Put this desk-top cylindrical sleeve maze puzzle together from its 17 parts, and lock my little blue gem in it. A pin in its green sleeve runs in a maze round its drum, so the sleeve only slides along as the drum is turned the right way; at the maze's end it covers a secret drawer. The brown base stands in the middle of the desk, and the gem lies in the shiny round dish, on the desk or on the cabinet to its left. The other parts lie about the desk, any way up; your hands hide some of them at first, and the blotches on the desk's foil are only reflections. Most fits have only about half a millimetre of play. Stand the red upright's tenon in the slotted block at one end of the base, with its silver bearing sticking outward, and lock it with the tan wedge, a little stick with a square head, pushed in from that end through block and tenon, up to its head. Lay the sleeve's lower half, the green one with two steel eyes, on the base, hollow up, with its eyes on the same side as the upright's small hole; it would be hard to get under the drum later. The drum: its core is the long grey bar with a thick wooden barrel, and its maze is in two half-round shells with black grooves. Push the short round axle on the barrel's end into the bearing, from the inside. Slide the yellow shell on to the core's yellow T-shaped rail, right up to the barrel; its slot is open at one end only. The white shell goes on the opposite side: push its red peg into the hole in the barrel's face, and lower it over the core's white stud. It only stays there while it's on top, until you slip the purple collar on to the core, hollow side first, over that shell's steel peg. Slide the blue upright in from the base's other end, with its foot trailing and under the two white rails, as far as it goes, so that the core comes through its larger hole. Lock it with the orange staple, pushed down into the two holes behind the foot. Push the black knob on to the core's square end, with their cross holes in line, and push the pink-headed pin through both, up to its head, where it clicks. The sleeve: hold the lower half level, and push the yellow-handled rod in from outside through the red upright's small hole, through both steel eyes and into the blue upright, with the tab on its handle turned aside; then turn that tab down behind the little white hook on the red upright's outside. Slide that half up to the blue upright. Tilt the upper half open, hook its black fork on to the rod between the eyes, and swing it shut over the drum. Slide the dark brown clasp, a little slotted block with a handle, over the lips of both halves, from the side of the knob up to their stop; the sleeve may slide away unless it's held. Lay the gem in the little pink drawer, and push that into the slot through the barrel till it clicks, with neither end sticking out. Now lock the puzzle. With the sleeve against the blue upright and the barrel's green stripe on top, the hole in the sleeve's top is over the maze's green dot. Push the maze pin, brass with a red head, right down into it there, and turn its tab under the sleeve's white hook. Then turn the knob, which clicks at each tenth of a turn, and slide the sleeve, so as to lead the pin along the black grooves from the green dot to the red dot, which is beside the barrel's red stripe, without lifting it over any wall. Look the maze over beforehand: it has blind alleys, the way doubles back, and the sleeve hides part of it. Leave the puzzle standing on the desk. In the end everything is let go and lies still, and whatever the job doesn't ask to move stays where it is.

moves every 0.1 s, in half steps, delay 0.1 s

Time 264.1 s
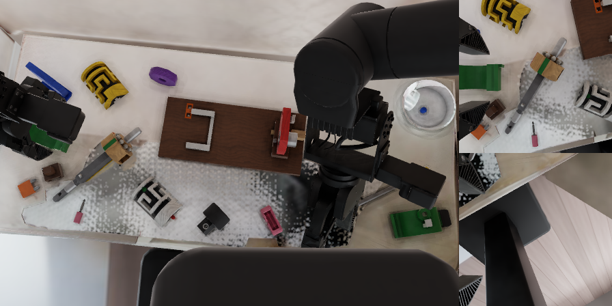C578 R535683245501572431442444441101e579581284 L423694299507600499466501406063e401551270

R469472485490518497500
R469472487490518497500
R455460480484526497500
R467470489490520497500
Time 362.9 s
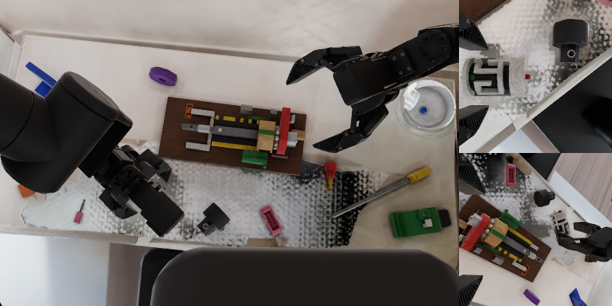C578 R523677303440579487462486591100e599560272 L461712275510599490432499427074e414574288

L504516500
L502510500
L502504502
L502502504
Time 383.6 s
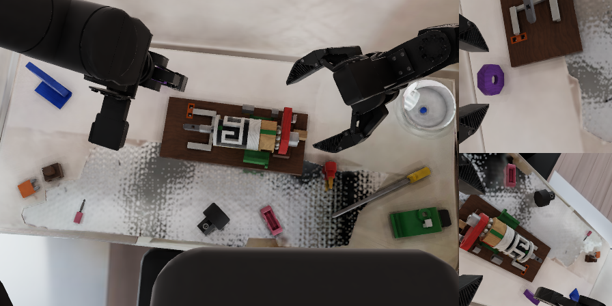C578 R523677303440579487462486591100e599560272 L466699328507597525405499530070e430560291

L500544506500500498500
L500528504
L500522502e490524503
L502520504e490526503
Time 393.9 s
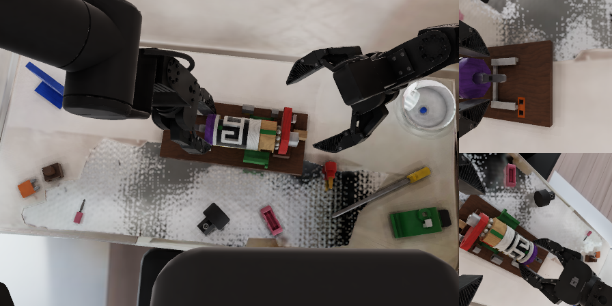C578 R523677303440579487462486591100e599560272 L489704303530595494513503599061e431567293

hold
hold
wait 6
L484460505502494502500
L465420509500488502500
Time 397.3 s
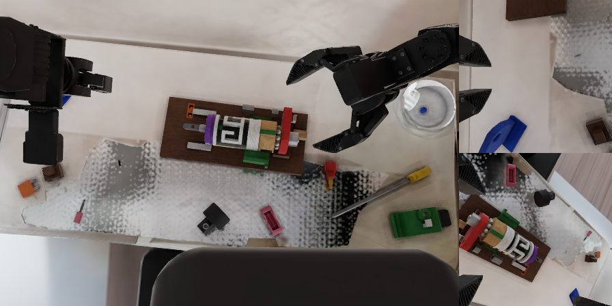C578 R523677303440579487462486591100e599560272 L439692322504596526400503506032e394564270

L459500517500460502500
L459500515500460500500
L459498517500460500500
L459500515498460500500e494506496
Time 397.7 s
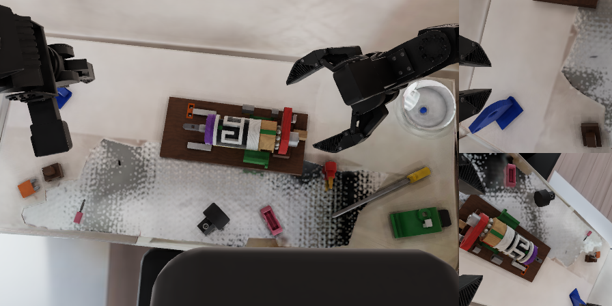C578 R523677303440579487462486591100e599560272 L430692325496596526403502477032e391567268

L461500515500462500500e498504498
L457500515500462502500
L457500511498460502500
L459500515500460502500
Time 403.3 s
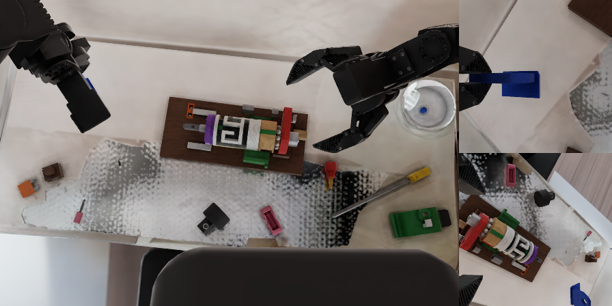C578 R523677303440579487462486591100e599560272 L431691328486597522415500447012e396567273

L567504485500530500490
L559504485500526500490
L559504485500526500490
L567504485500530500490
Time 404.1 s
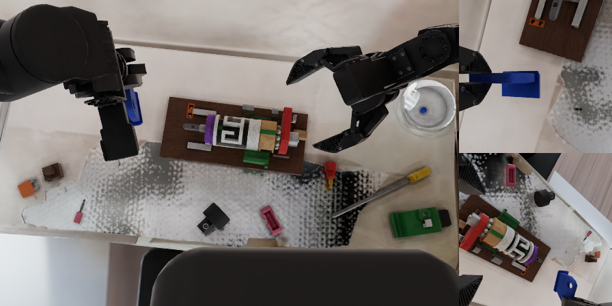C578 R523677303440579487462486591100e599560272 L457692322496596526401500485012e408565282

L559502485500526500490
L563504485500530500490e546490524
L559504485498526498490e544490522
L545508490500520500490
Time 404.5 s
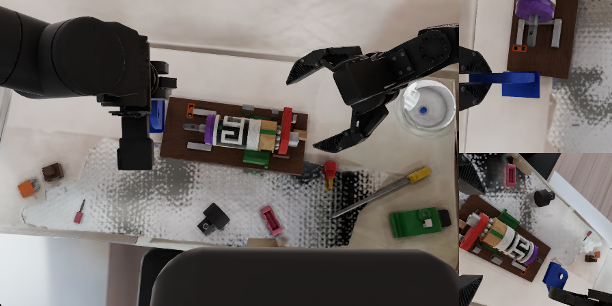C578 R523677303440579487462486591100e599560272 L467693320500597526400500501012e415564286

L537512493500516500490
L533514493500514500490
L518508497500508500490
L510512499
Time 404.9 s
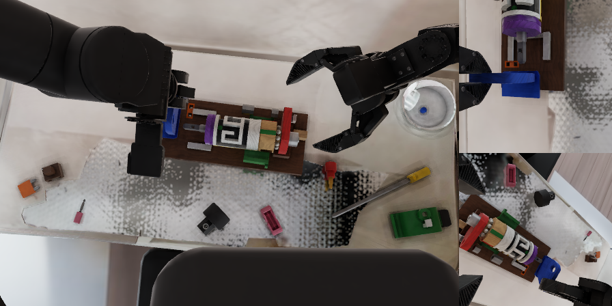C578 R523677303440579487462486591100e599560272 L474695318503597525401500512012e421565289

L506516500
L504518500
L504516500
L504514502
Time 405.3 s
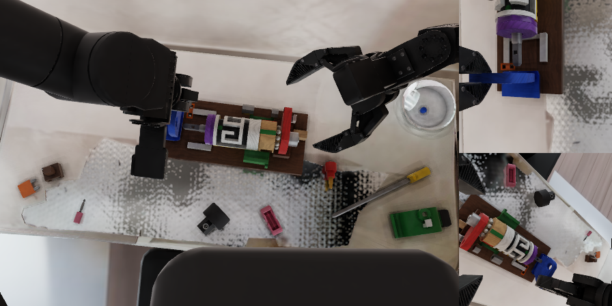C578 R523677303440579487462486591100e599560272 L475698318503597525401500512012e423567291

L504514500
L504512502
L502508500
hold
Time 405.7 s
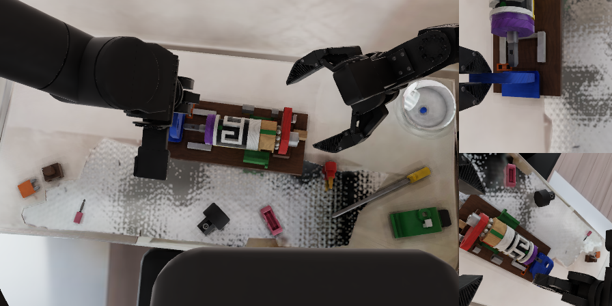C578 R523677303440579487462486591100e599560272 L475701318503597525401500512012e423569291

hold
hold
L504504500
L504510498502502498490
L506508496
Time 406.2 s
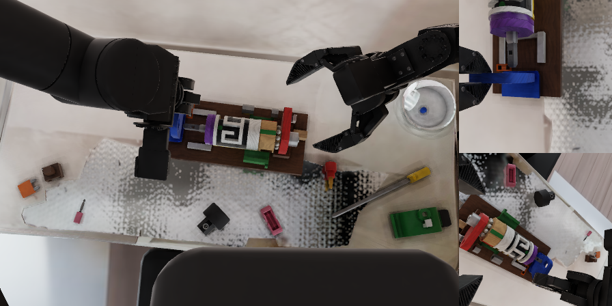C578 R523677303440579487462486591100e599560272 L476701318503597526401500513012e424570291

L504504494
L509502493
L515502493
L517502491
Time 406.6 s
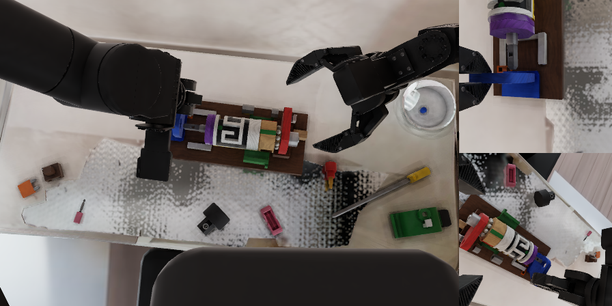C578 R523677303440579487462486591100e599560272 L477702318504596527401500513012e424570292

L515502493
L519500493
L523500494
L527500494
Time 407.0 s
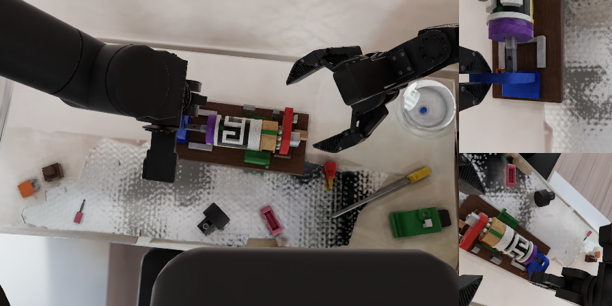C578 R523677303440579487462486591100e599560272 L478702318503596527401499513012e426571292

L518500495
L514500495
L510500495
L510500495
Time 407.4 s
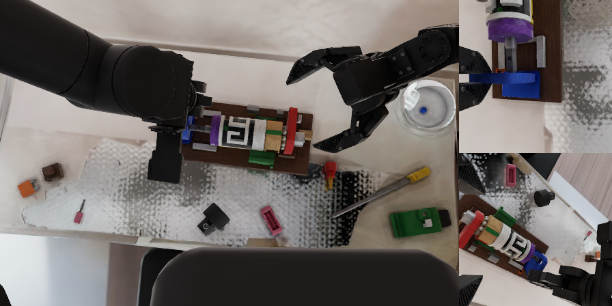C578 R523677303440579487462486591100e599560272 L480702317503596527401499513012e427571293

L510500495
L510500497
L510500497
L510500495
L510500495
L502500496
L496500498500500496490
L496500498
hold
L504500496
L510500497
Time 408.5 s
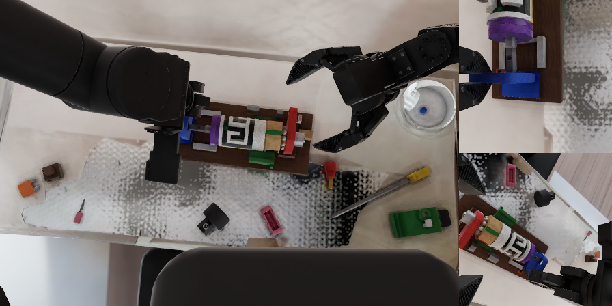C578 R523677303440579487462486591100e599560272 L480702317505596527401501513012e426571292

L510500497
L514500495
L520500496
L520500496
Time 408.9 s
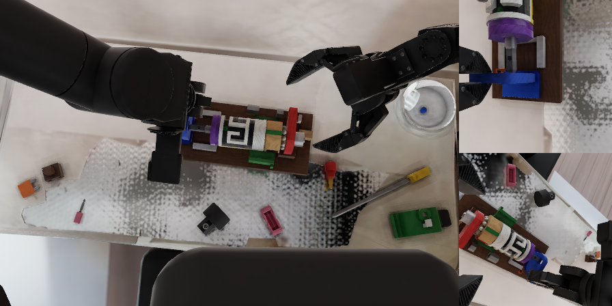C578 R523677303440579487462486591100e599560272 L480702317503596527401500512012e427572293

L522500496
L523498494
L520498496
L514500495
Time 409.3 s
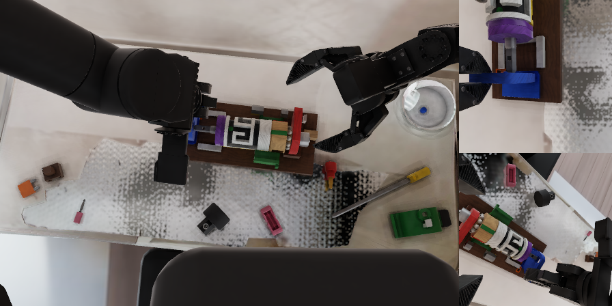C578 R523677303440579487462486591100e599560272 L482702317503596527401500512012e428572293

L510498497
L510498497
L510498497
L510498497
L510498497
L510498497
L510498497
L516498497
L520498496
L524498496
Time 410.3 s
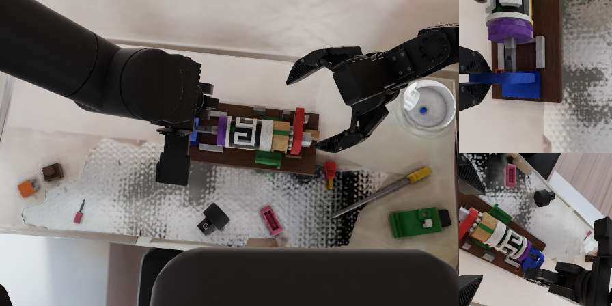C578 R523677303440579487462486591100e599560272 L483702317503596527401500512012e429572293

L522498498500500498490
L518498499
L508500499
L504498500
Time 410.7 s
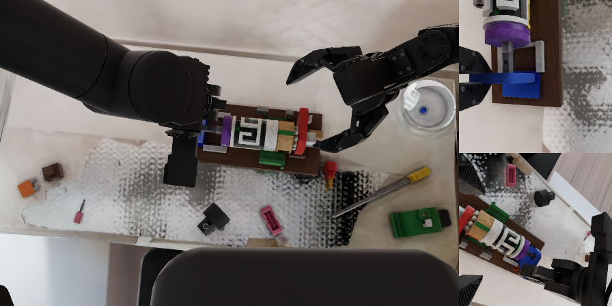C578 R523677303440579487462486591100e599560272 L486702316504596527401501513012e430573294

L504498500
L504498500
L504498500
L504498500
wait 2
L504500500502498500490
L502500498502496500490
L508500497
L510500499
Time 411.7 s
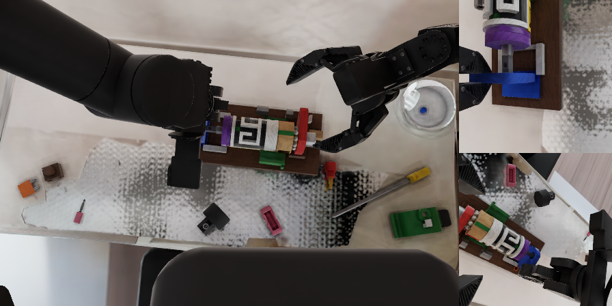C578 R523677303440579487462486591100e599560272 L487702316504596528401501511012e431573294

L510500501
L512500501
L514500501
L512500501
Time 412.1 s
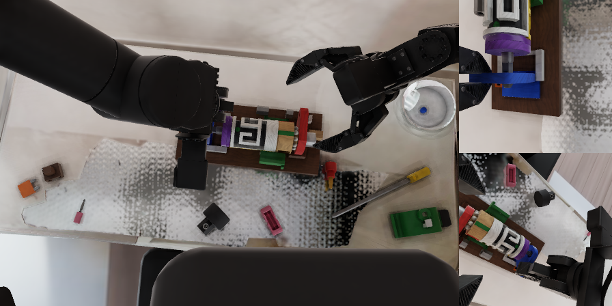C578 R523677303440579487462486591100e599560272 L489702315504596528401501511012e432574295

L504500502
hold
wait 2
L506500500
L512500501
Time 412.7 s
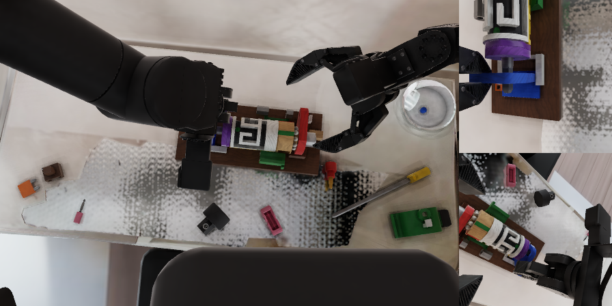C578 R523677303440579487462486591100e599560272 L491702315504596528401501511012e433574295

L514500499
L514500499
L514500499
L514502499e498516502
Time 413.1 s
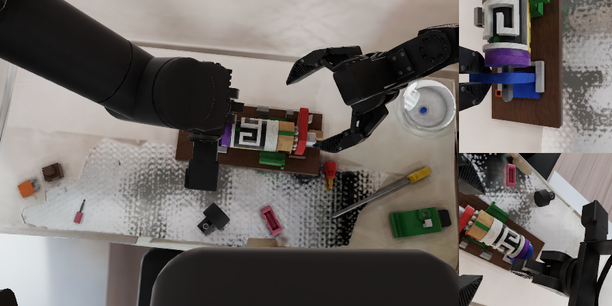C578 R523677303440579487462486591100e599560272 L493702315504596528401501511012e435575295

L508502501e490516499
L506500500
L504500500
hold
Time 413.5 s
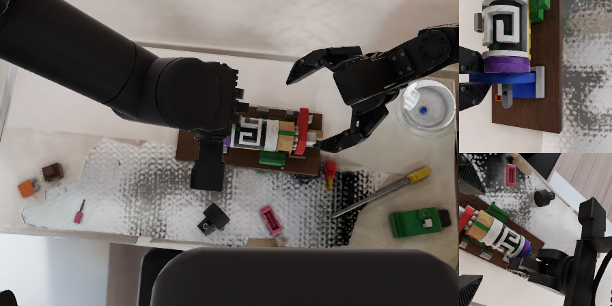C578 R523677303440579487462486591100e599560272 L495702315503596528401500510012e434577295

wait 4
L500500500
L500500500500500500515
L500500500500500500515
L500500500500500500513
L496502500500500500506
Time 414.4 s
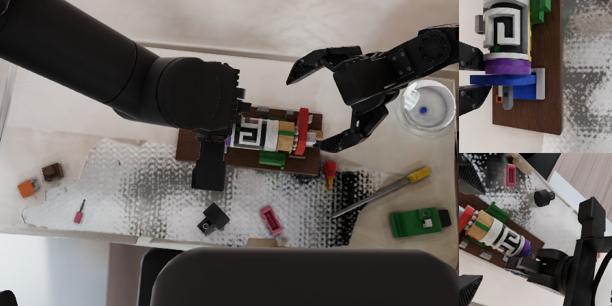C578 R523677303440579487462486591100e599560272 L495702315504596528401501511022e434577295

L496502500
L496502500
L494502500
L494502500
L496502500
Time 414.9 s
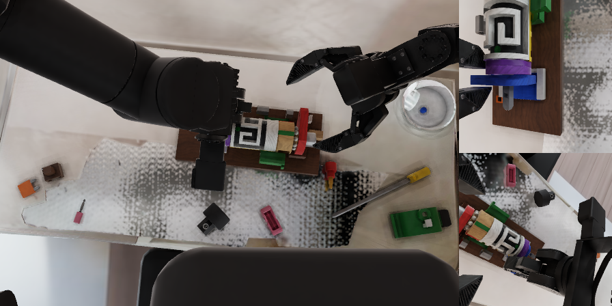C578 R523677303440579487462486591100e599560272 L495702315504596528401501511026e433576295

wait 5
L489460483500502502500
L478420468498504502500
L458438471498512502500
L442478473496520502500
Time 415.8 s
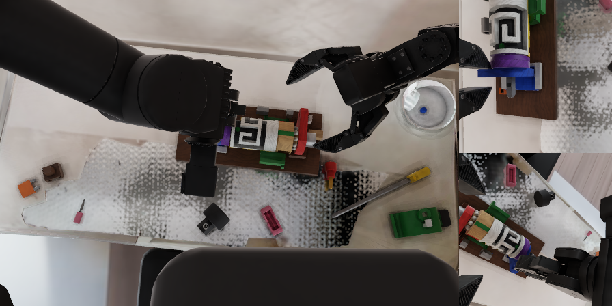C578 R523677303440579487462486591100e599560272 L492694311504596527401500514026e429571293

L428502474496520504500
L451500486498510504500
L451502484496512504519
L441504481496518504519
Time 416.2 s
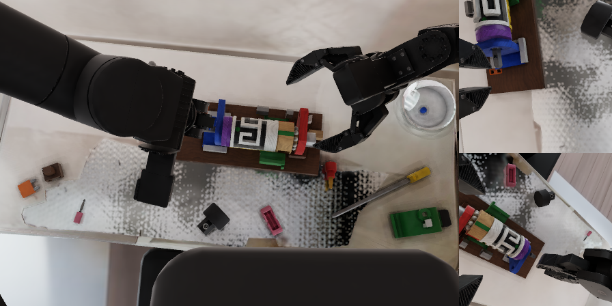C578 R523677303440579487462486591100e599560272 L481693306505597523403499525028e421565289

L426506478496518506514
L453502484498512504505e487476487
L453502484498512504500e487476485
L441504481496518504500
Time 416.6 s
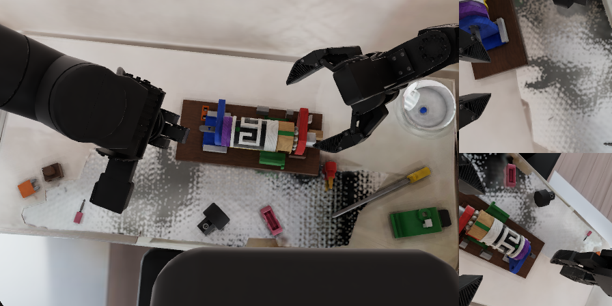C578 R523677303440579487462486591100e599560272 L470694302506598520407498537043e416561286

L426506476494518504500
L451502486498512504500
L451502484498512504500
L441504479496518504500
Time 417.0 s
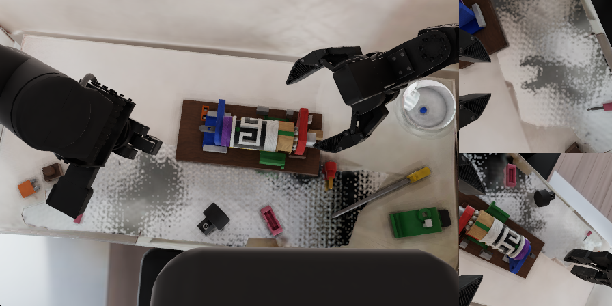C578 R523677303440579487462486591100e599560272 L459695298506598517412497548044e412558282

L426506476496518504500
L451502486498510502500
L451502482496510504500e493486487
L443504479496518504500e493482485
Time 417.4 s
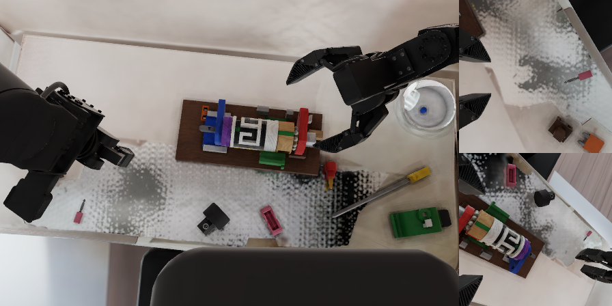C578 R523677303440579487462486591100e599560272 L448696294506599513418497557044e408556279

L428506476496520506500
L451502484498512504500
L451502484498510504500
L441504479496516504500
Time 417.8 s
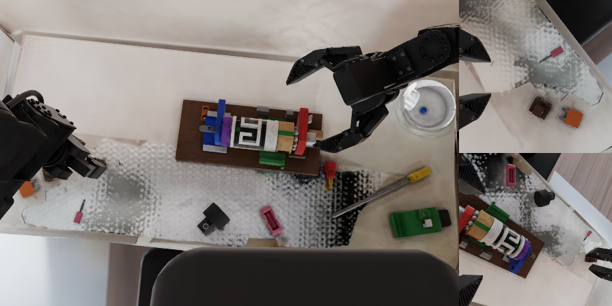C578 R523677303440579487462486591100e599560272 L437698290505599510426497567044e406553276

L428506474494518504500
L451502488498512504500
L449502488498510504500
L441504483496516504500
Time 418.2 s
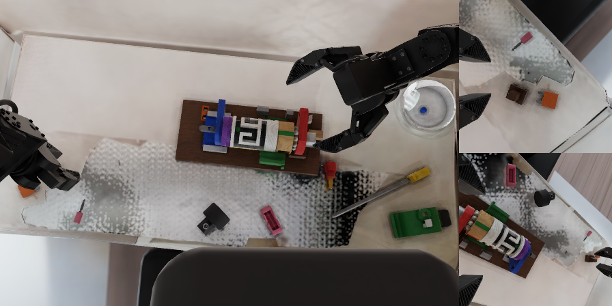C578 R523677303440579487462486591100e599560272 L426699285504600506434498575044e403552273

L432506478496516504500
L451504488498512504500
L459502489498510504500
L463502491498510502500
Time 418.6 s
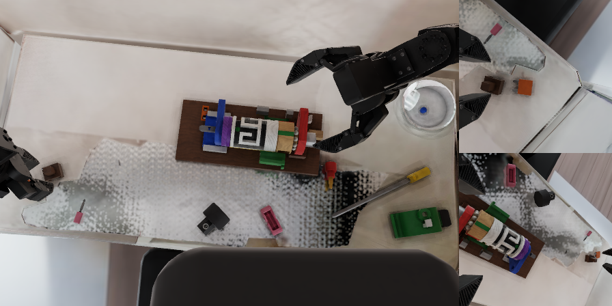C578 R523677303440579487462486591100e599560272 L416700281503600503443499582044e402551271

L463502491500508502500
L470502494500506502500
L478502494498506502500
L482500499
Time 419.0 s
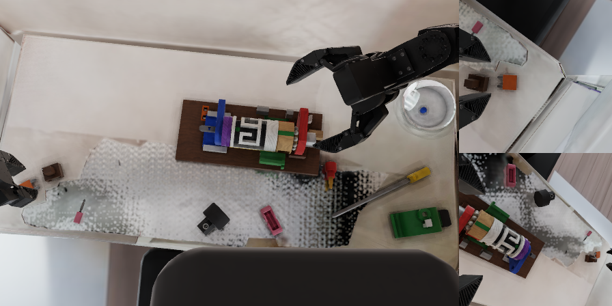C578 R523677303440579487462486591100e599560272 L409700279502600501448500586044e401551270

L484500499500504500500
L484500497
L484500499500504502500
L484500499e504498504
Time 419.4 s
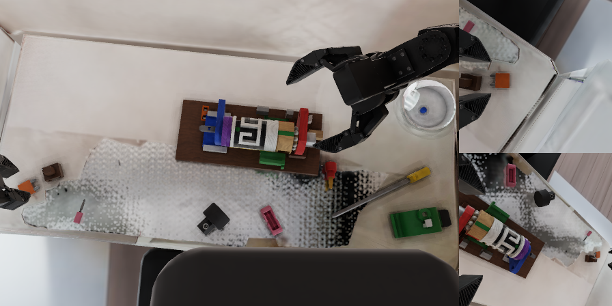C578 R523677303440579487462486591100e599560272 L406701278501600500450500587044e400551269

L490500499
L494500498
hold
hold
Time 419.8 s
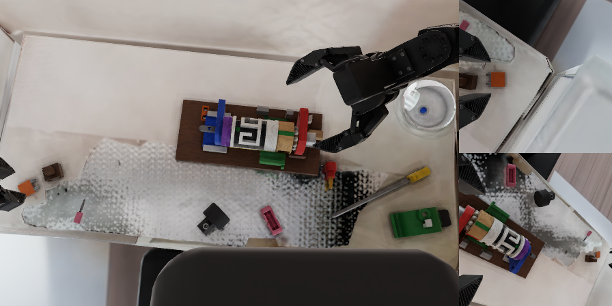C578 R523677303440579487462486591100e599560272 L405701278501600500451500587044e400552270

hold
L498522504
L498540504500502500500
L498542502
L500526500
L500522502
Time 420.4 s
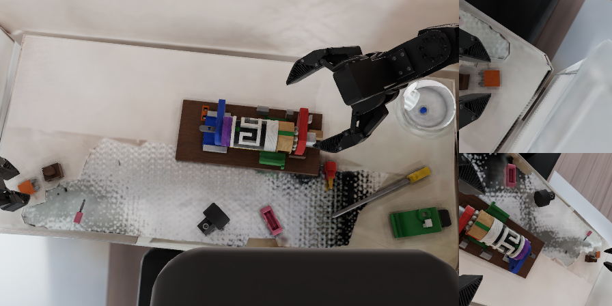C578 R523677303440579487462486591100e599560272 L404707278501600500452501588044e399557272

L500522502
L500522502
L500514502
L500512502
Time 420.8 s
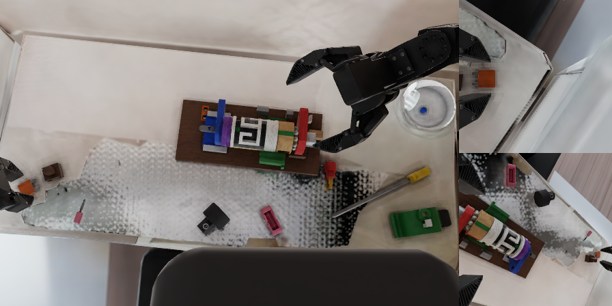C578 R523677303440579487462486591100e599560272 L404711278501600500452501588044e398561273

L500514502
L502516502
L502516502
L500510502
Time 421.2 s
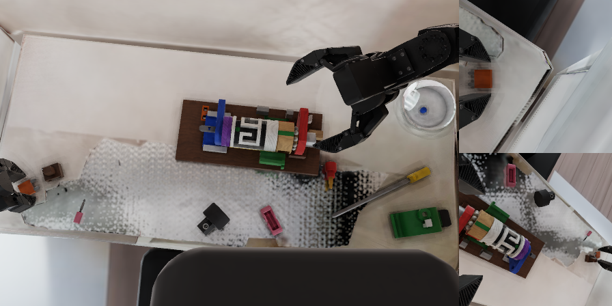C578 R523677303440579487462486591100e599560272 L404714278501600500452501588044e398563274

L500504502
hold
L500500502500500502460
L500500502500500502460
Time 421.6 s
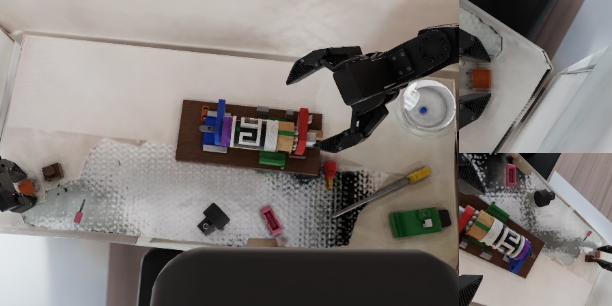C578 R523677303440579487462486591100e599560272 L404714278501600500452501588039e398564274

L502500502500500500467
L502500502500500500477
L502500502500500500477
L502500502500500500477
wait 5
L500456500
L500414500
